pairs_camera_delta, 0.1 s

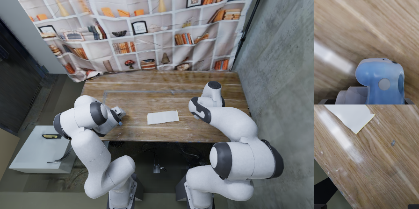R 306 45 1117, 1 53 85, 63 -67 41, 75. L -320 137 1324, 19 41 89, 81 -58 9, 49. Camera 1225, 0 -53 -85

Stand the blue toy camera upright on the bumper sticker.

R: position x=+0 y=+0 z=+0 grip=+3 | L: position x=+16 y=-10 z=-15 rotation rx=-0.6 ry=-3.2 rz=-4.1 grip=-6
